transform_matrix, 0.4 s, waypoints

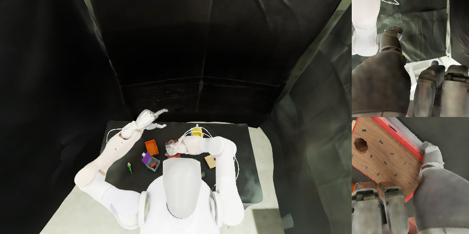R 462 34 36, 51 -8 -85, 6 -99 13, 82, tips -59 -51 201, -58 -152 199, -22 -78 97, -3 -80 91, 16 -85 80. L 497 83 430, 34 -87 -36, 56 -12 82, 81, tips -56 52 198, -55 148 198, -25 78 97, -3 80 93, 15 86 83. Camera -113 10 1352, 56 0 -83, 0 -100 -1
right matrix: 0.856 0.064 0.513 0.462 0.123 -0.989 -0.081 0.034 0.502 0.132 -0.855 0.036; gripper: 0.082; thumb: -0.059 -0.051 0.201; index: -0.058 -0.152 0.199; middle: -0.022 -0.078 0.097; ring: -0.003 -0.080 0.091; little: 0.016 -0.085 0.080
left matrix: 0.753 0.562 0.342 0.497 0.481 -0.117 -0.869 0.083 -0.449 0.819 -0.358 0.430; gripper: 0.081; thumb: -0.056 0.052 0.198; index: -0.055 0.148 0.198; middle: -0.025 0.078 0.097; ring: -0.003 0.080 0.093; little: 0.015 0.086 0.083

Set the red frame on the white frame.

right matrix: 0.856 0.063 0.513 0.464 0.122 -0.989 -0.082 0.034 0.502 0.133 -0.854 0.163; gripper: 0.039
left matrix: 0.752 0.564 0.341 0.497 0.481 -0.116 -0.869 0.083 -0.450 0.818 -0.359 0.430; gripper: 0.083; thumb: -0.056 0.053 0.198
